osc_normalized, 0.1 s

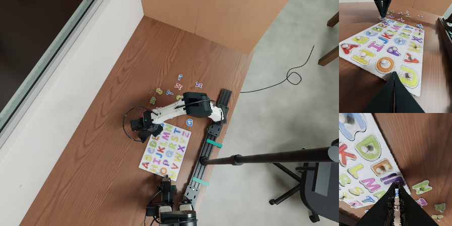R 329 -50 40, -1 1 -100, 94 -35 -1, 8. L 155 165 19, 34 -81 -47, -89 -44 13, 0. Camera 166 119 1115, 11 -27 -96, -92 -39 0

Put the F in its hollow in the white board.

[0.000, 0.000, 0.000, -0.002, 0.003, 0.006, 1.00, 0.000, 0.000, 0.000, 0.000, 0.000, 0.000, 1.00]
